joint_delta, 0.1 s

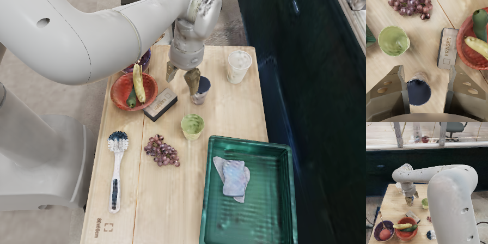R joints 19 42 36 78 -22 76 6, 572 79 160, -10 -13 -99, -79 61 0, 77. Camera 556 -406 853, 2 45 -89, 100 -4 0

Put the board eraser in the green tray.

R542510512518503489592501
